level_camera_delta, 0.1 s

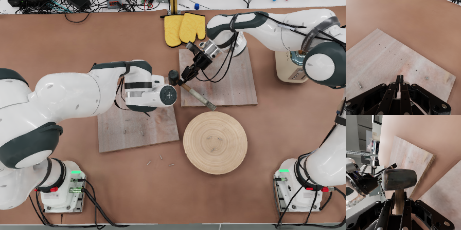R 12 912 509, -68 51 -52, 35 85 38, 25. L -173 964 461, -39 83 39, 70 0 71, 6. Camera 1034, -3 93 35, 100 3 0

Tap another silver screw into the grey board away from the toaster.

R505495490500500500476 L492470507475485471494
